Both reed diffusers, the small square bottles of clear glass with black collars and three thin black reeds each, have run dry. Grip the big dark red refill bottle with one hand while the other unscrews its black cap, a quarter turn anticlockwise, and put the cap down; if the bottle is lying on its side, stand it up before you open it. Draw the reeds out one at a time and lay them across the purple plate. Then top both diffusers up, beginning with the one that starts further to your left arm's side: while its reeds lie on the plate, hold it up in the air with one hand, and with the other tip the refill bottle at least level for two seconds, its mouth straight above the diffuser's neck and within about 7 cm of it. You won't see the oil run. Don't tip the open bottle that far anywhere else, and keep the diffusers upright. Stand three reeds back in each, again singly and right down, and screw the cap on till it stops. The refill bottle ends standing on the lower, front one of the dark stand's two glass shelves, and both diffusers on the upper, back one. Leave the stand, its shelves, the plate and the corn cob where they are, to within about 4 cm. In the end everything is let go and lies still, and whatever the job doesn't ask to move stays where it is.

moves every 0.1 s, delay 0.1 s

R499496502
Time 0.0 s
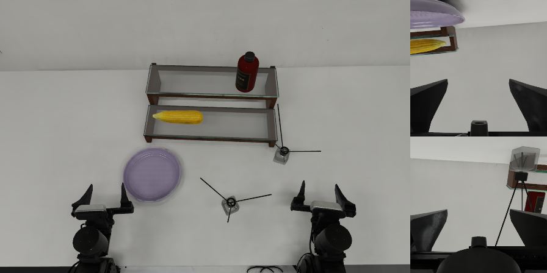C562 R586701315516513598401507515089 L425700313492512599401493493088

R498493503
R497482507
R496474510
R494462516
R492454521
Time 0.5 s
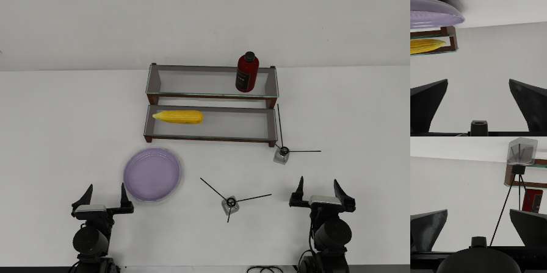C562 R584696318514514598401508513089 L425700313492512599401493493088

R491448527501502501500
R491447531501503500500
R490450536500504500500
R489452539500505500500
R486459542500506501500
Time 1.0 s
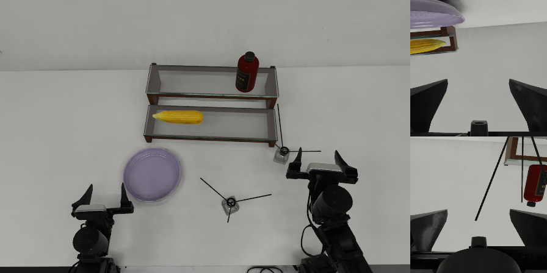C562 R578672332516514598402509515089 L425700313492512599401493493088

R484465544500507501500
R479475547499507501500
R476480548500507501500
R470490548500508501500
R467495547500508501500
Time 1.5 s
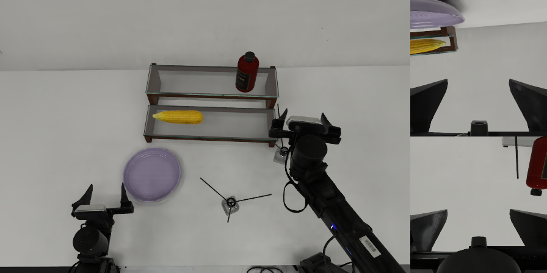C562 R566658353524516596403509523089 L425700313492512599401493493088

R464502546500508502500
R462506545500508503500
R461512544500509503500
R460517542500509503500
R462524541500508504500
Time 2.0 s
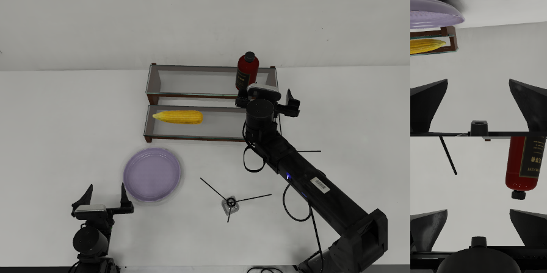C562 R547660375534517592406507534089 L425700313492512599401493493088

R464528540501508505500
R472528536501507505500
R480527532500506505500
R489521525500504503500
R495517519500503501500
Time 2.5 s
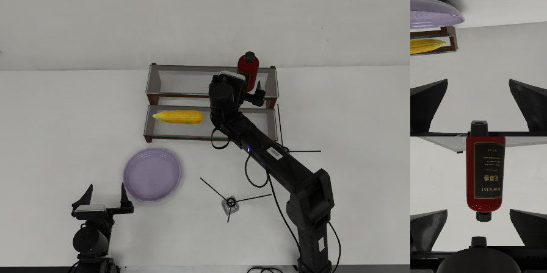C562 R531671392541519589409500541089 L425700313492512599401493493088

R500511510
R502507505
R502504502
R501505502
R501505502
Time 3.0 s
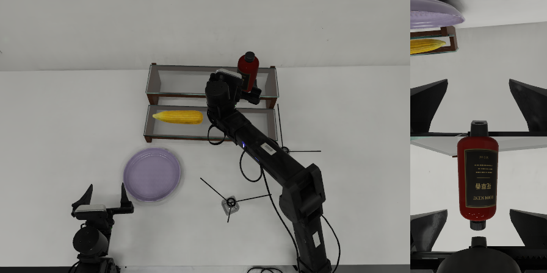C562 R530673395542519589409500542089 L425700313492512599401493493088

R501505502
R501504502
R501503501
hold
hold
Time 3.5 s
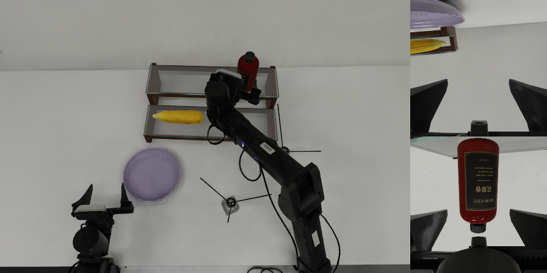C562 R530674396543519588410500543089 L425700313492512599401493493088

hold
R503505506
R506508512
R509512518
R510513521
R509513522
R509513522
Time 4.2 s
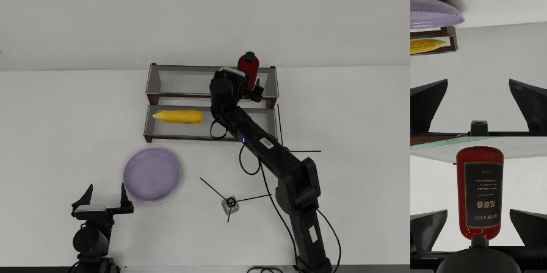C562 R534679402544519588411500545089 L425700313492512599401493493088

R506511519
R505509516
R501504509500498500460
R499501503500499500460
R497499501500499500460
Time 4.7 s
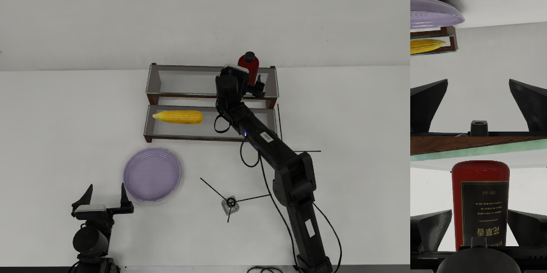C562 R538684409543519588410500544072 L425700313492512599401493493088

R499499500500500500460
R499499500500499500460
R499499500500499500460
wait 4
R499490500
R499481500
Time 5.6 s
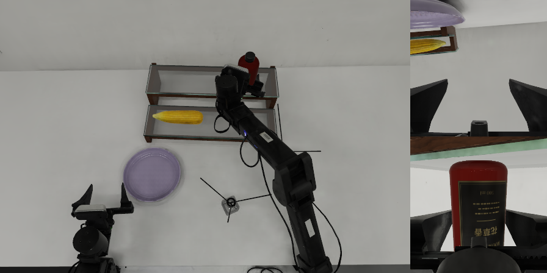C562 R537684409543520588410500544069 L425700313492512599401493493088

R500466500
R501452499503501501490
R502444499504502501490
R502446498504502501490
R501457496501499500490
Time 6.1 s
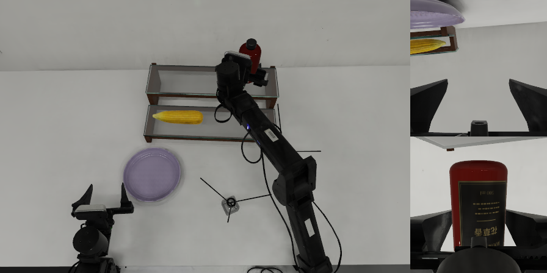C562 R537669410542521589409501542069 L425700313492512599401493493088

R499466494498496499490
R494479490496488498490
R490488486495482498490
R485490482496478498490 L503497501499501501460
R483485481499476499490 L506494502498503502460
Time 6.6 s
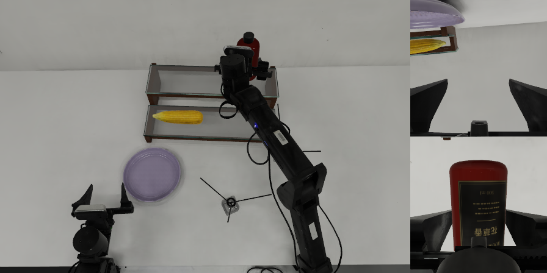C562 R533664405526530592403510524069 L426700313492512599401493493082

R482485480500475499490 L513488503496507505473
R480486480500474499490 L519484504494511507492
R478488480501474499490 L524484505491515510500
R476489479501474499490 L525486506488518512500
R476489479501474500490 L526487506486519513500
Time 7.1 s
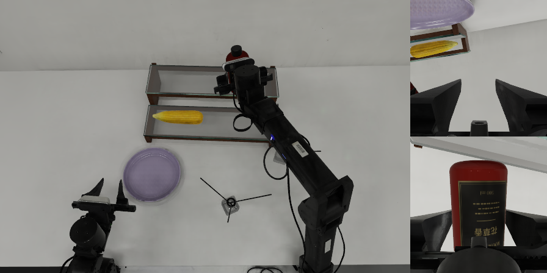C562 R525668394489541591403514482069 L432694315503522598402483507048

R475490478501473500490 L527488506486520514500
R476492476501473500490 L527490505486520514500
R476494475501473499490 L527491505486521514500
R475495474502472500490 L526491504487521513500
R474495474502471500490 L525492504487521513500
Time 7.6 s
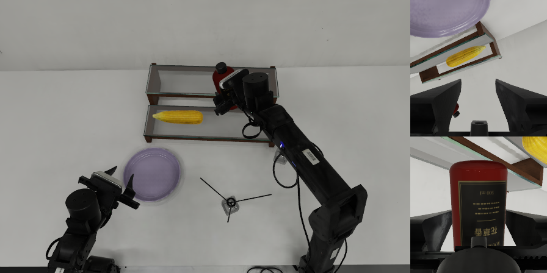C562 R514673381455549575419513443069 L442687319523545586414468540048

R474497473503471500490 L525492504487521513500
R474499471503471501490 L524492504486521513500
R474504469502471501490 L524493503486522512500
R474506468502470502490 L524493502486522512500
R474509467502470503490 L524493502486522512500
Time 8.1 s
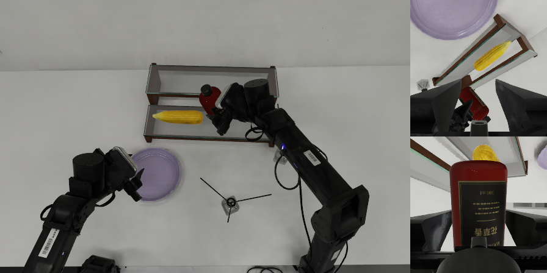C562 R504679367429553547451511413069 L452681323535567565438464570048

R473512465501470503490 L524493502487522512500
R474513464502469503490 L523494501487521511500
R473512463502469504490 L522494500487520511500
R473512461502468505490 L520494500487519510500
R473511460502469506490 L519495500488518509500
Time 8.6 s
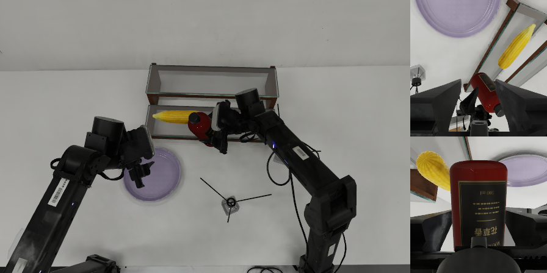C562 R495691352417555511492508401069 L462675326537584540469470590048

R475511460501472507490 L516496499490514507500
R476511461501475508490 L515497498491511505500
R481506470501482509490 L511498498493507503500
R485502476500488509490 L509500498495505502500
R490494486500493508490 L505502497496503501500
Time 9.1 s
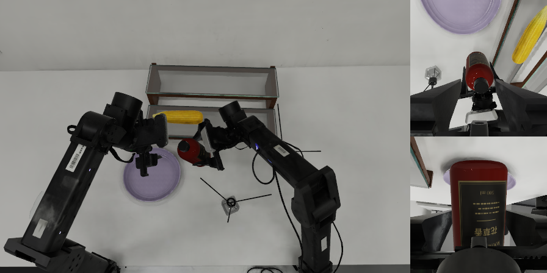C562 R486702336417553483525508403069 L468672329535591525487479597048

R493488494500496507490 L503502497497501500500
R495486497500497507490 L502503497
R495486496499497506490 L502503498
R495486496499497506490 L502503498
R495486496499497506490 L502503498
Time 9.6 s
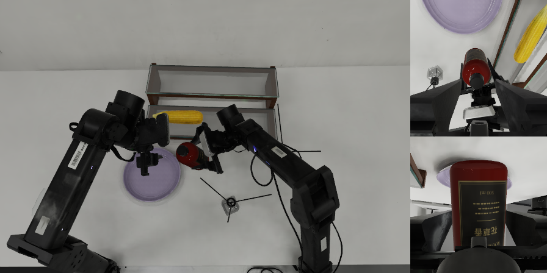C562 R485703335417552481527509404069 L468672328534591523488480597048

R496489496499497505490 L502502498
R498493498500498503490 L502501498
R499497499 L502500499
hold
hold
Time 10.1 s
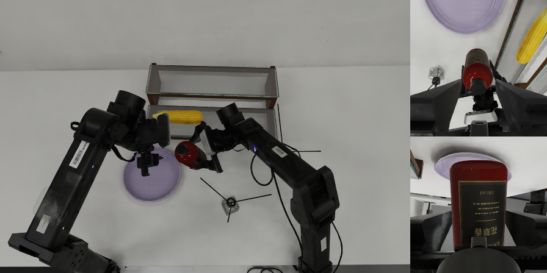C562 R484700334415548479529509405069 L469673328535591521489481598048

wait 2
L506501501
L513502502
L522503504499500501500
L527504506
L523507506499499501500
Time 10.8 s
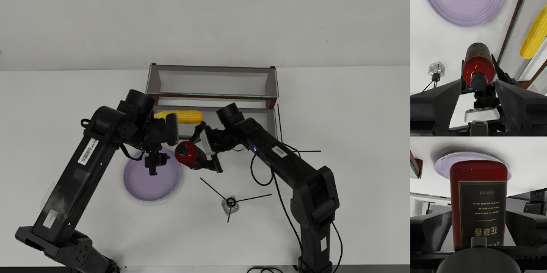C562 R484700334415548478529509405069 L475673329535592520490483598048

L517509506
L510510507
L506511506
L503512506
L503511505
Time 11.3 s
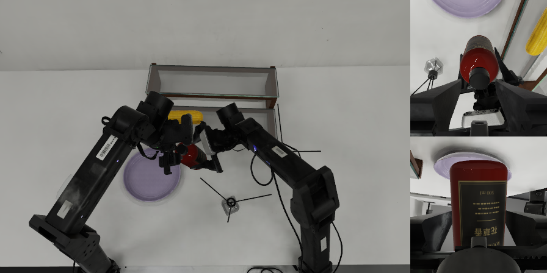C562 R484700334415548478529509405069 L482678330535592518490485598048

L502505504501499501460
L501501504501499501460
L499500503501499501467
L499500502501499501471
L499500503501499500471
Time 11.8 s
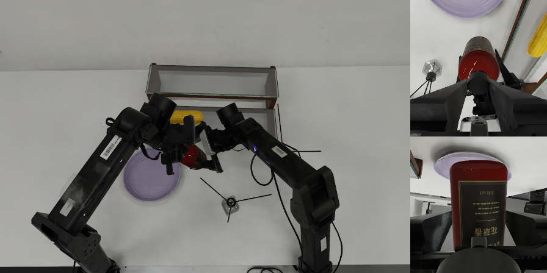C562 R484700334415548478529510405069 L483680331535592518490485598030

L499500503501499500471
L499500502
L499500502
L499500502
L499500502
L499500502498490499490
L500500502495480497490
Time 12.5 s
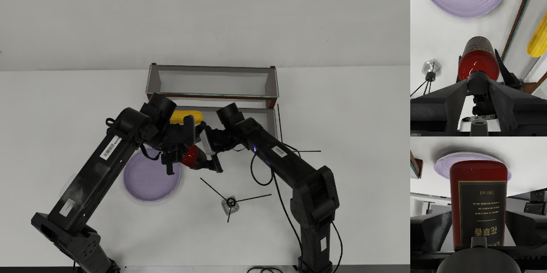C562 R484700334415548478529509405069 L483680331535592518487485598030

L500500502490463494490
L500500501486451491490
L499499501484442489490
L499499501483439489490
L499499501482438489490
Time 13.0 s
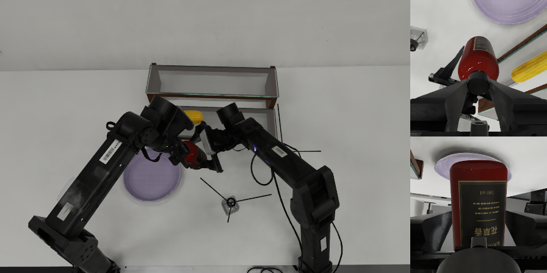C562 R484700334415548479529509405069 L484680331532592524431506572030

L498498500482438489490
L498497500484444490490
L497496500486450491490
L497496500490462494490
L497496500493473496490
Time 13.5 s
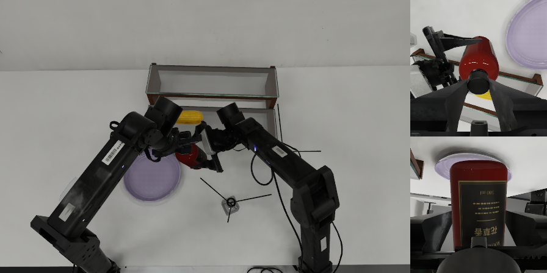C562 R485700334415548479529509405069 L484678332527593526405529492030

L496494499496486499490
L495490498499494500490
L494489498
L494489498
L495494497
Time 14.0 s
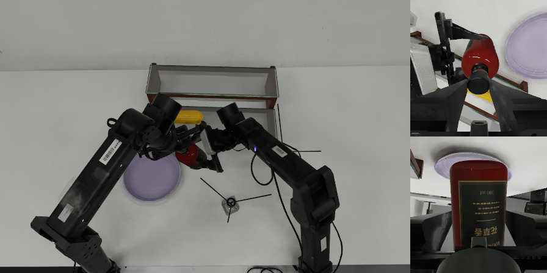C562 R484700334415548479529509405069 L483674332526593527409533474030

L496499497
L497502498
L497502499
L497502499
L498501498
L498501498
hold
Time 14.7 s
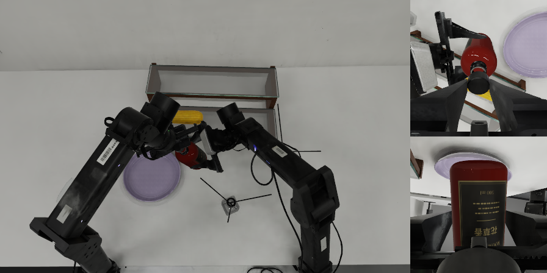C562 R484700334415548479529509405069 L482673331525593527409532473030

hold
hold
L497499492500501501490
L494498483
L489502471499504503490
L485507463499506504490
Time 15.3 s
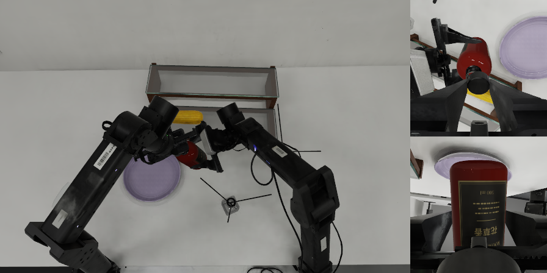C562 R484700334415548479529509405069 L481673327523594526408530474030

R505494505500501500490 L483522462498508506490
R509489510500502500490 L483532464498510507490
R517479521500506501490 L485542469497511508490
R524473529499509502490 L486547471498512508490
R531467536497514503490 L487553473498512508490
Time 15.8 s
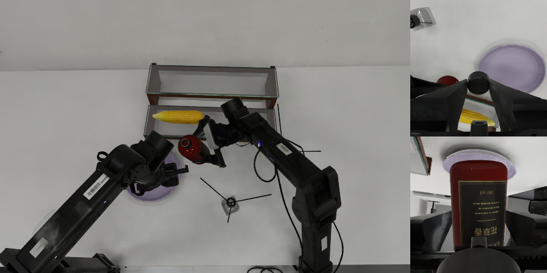C562 R488695339414547483525510404069 L473688308515598516403517486030

R534462539496517503490 L488557474498512509490
R537460541495520504490 L491557478498512508490
R538459542496522504490 L493556480499511508490
R540462543496522505490 L496546488500508505490
R542465545497523504490 L499537495501505503490
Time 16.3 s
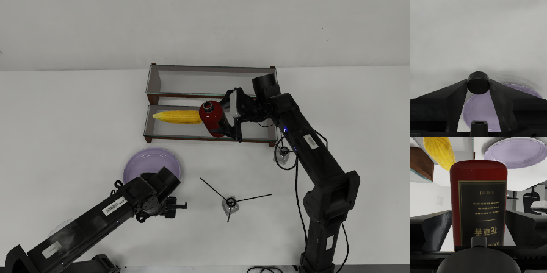C562 R504678358410543506496505400069 L467716294502600508400502503030

R545470544497522504490 L502524501
R547474543498522504490 L502518502
R551481541498521504490 L502514502
R554486540498521504490 L502513502
R556491536499520504490 L502507502500500499523
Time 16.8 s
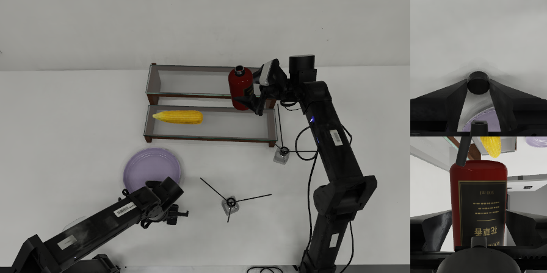C562 R525665377413537533464499407069 L466727293500600509400500506030

R556495532500519504490 L501502501500500499523
R555500527501517503490 L501500501500500499520
R554504523501516503490
R554509517502516502490 L501491500
R554512513504516502490 L501483500
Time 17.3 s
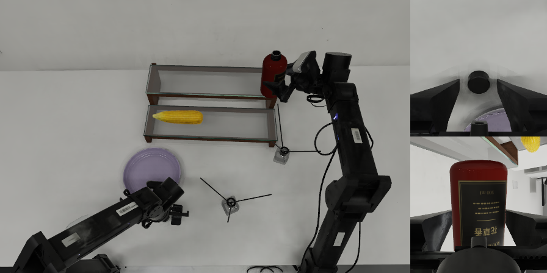C562 R550666388421533553442493419069 L467728294500600509400500506052

R555518507505516501490 L500475499
R557522504506517500490 L499472498500500500500
R556528500507517499490 L503477498505501496500
R555531497508517498490 L508484500510502492500
R553534494508517498490 L515488503516502488472
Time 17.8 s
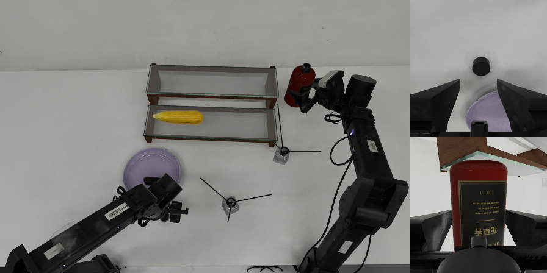C562 R574680388434529569426492433069 L468717294505599514400503508052

R552536492509517497490 L521489507520502485472
R547535492509517497490 L524488508522502483483
R543533492510516497490 L526487510523502483500
R533526496509514497490 L527485510523502482500
R526521498507512497490 L527484510523501481500
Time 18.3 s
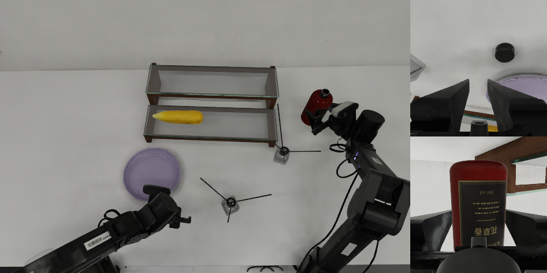C562 R593700382450523583414496449069 L476713296527587542404521518025

R517514502505509497490 L527482509523501481500
R512512504504506498490 L528481508523501481500
R510514505503505498490 L527479507522501481500
R509516504503505498490 L525478506522501481500
R509514503503505498490 L522477505520502482500
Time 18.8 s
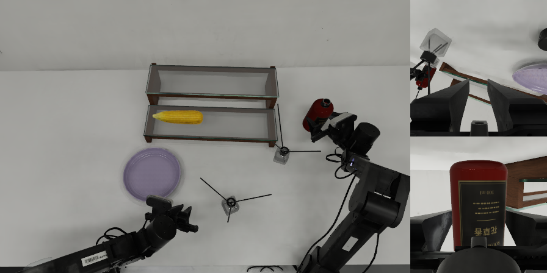C562 R596709381454521586411497454069 L487708298547559566412536531025

R509512504503505498490 L521477504519502483500
R509505504502505497490 L519478502517501485500
R509500504502505497490 L517479501516501486500
R509501503501505498490 L515480501515501486500
R509501503501505498490 L514480500514501487500
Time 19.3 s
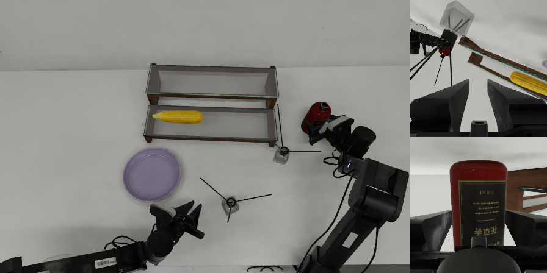C562 R596713381454519587411498454069 L495702299558529576421543543025

R509501503501505498490 L514480499513501488500
R509501503501505498490 L513480499513501488500
R507500502501504498490 L511482499511501490500
R504500501 L511482498510501490500
R502500501 L510484498508501492500
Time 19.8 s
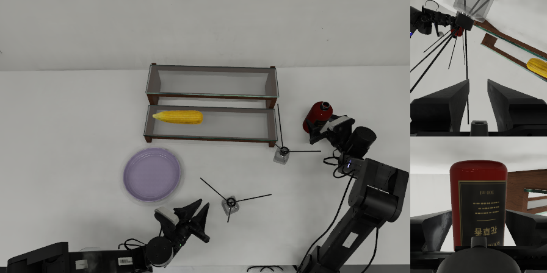C562 R598713382458520588410500457069 L501697299561507579427545552025

L509487499506501494500
L505490499503501496500
L502494499
L501497499
hold
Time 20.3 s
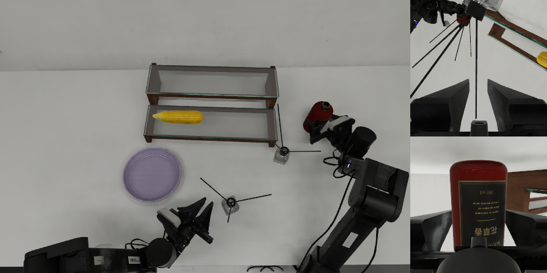C562 R598713382458520589409500458069 L503693299561498579430546555025

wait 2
L505499503
L509499508
L512499513
L514498515
L513498513
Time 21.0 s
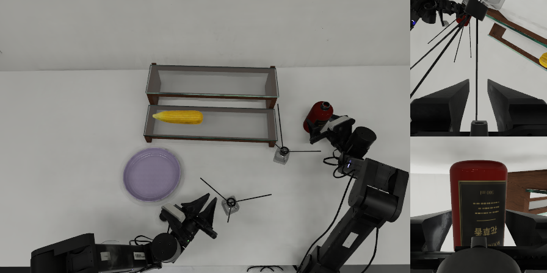C562 R598713382458520589409500458069 L507693302561498579430546555025

L510499510
L505501505500501500476
L502501502500501500476
L501500500500501500489
hold
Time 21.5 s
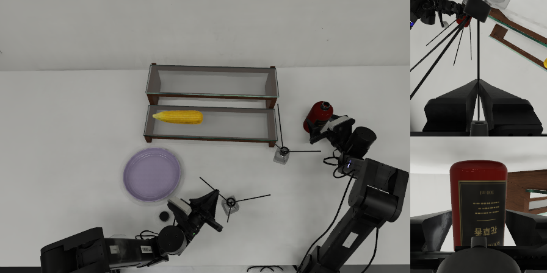C562 R598713382458520589409500458069 L510693306562499579430546556002

hold
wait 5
L498495501
L496491501
L493484502501500502500
L492480503501500503500
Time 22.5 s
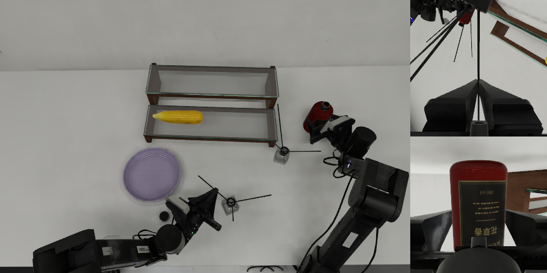C562 R598713382458520589409500458069 L509690306562498578431546556002

L489476503500500503500
L488475503
L487475504
L487476504499501503500
L489481503498501504500
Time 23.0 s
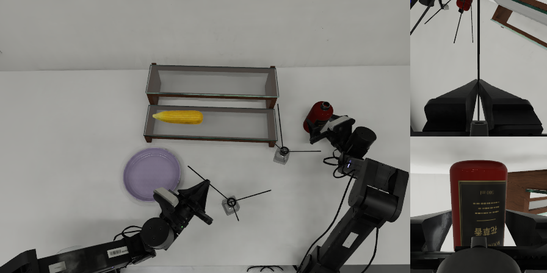C562 R598713382458520589409500458069 L502676308562497579430545556002

L491486503497502506500
L490499505494503511500
L489506506492505515500
L488515507490506519500
L486519507488507521500
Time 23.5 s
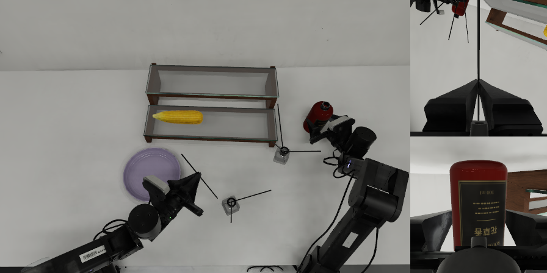C562 R598713382458520589409500458069 L497671311564511576427539555002

L484522508487507523500
L482523508487508524500
L481526507486509525500
L481527506486509525500
L480527506486509524500
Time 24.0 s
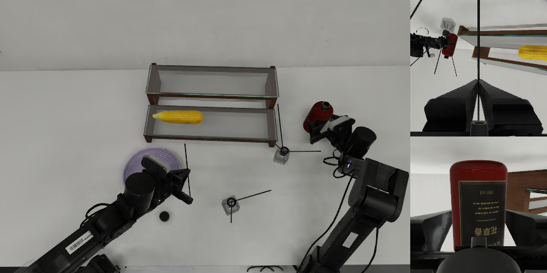C562 R598713382458520589409500458069 L488680316560549563421524556002

L479526507486509523500
L478526507486509523500
L477526507486510523500
L476527507486510523500
L475527507486510522500
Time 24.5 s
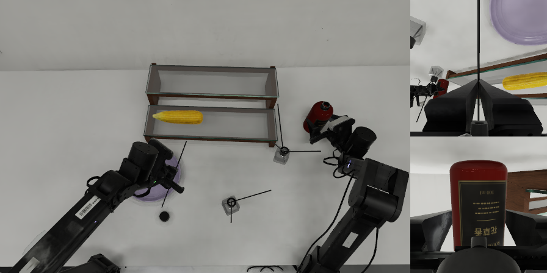C562 R598713382458520589409500458069 L478692321543580541422510562002

L475527506486510522500
L474528507486510522500
L474528507485510522500
L473529507485510522500
L474528507485510522500
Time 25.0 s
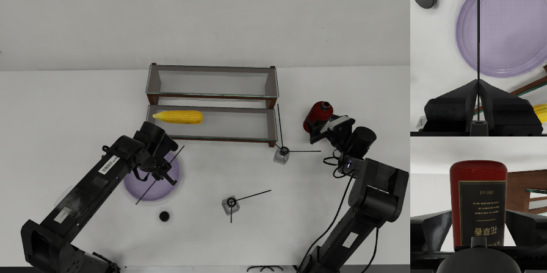C562 R598713382458520589409500458069 L466706325516598515430501571002

L474527507485510521500
L479526505486509518500
L482524502488508516500
L489521499492505510500
L494518498495503506500
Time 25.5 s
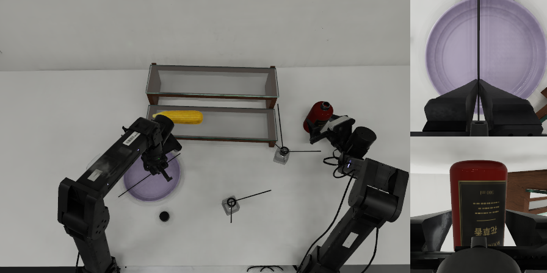C562 R598713382458520589409500458069 L457718329489599494439499580002

L498516498497501503500
L499516499
L500510499499501501515
L501504499500501501515
L500501498499501501511
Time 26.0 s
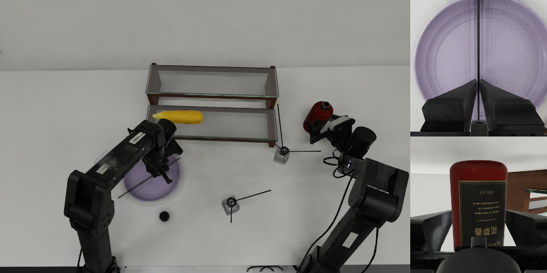C562 R598713382458520589409500458069 L456724329486599491441499581009

L500501497
L500501497
L500501497
L500500498
hold
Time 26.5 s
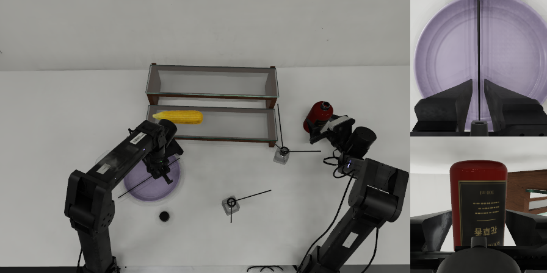C562 R598713382458520589409500458069 L456724328486599491441499581015

hold
hold
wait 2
L500492500
L500483500
L503479497503501496509
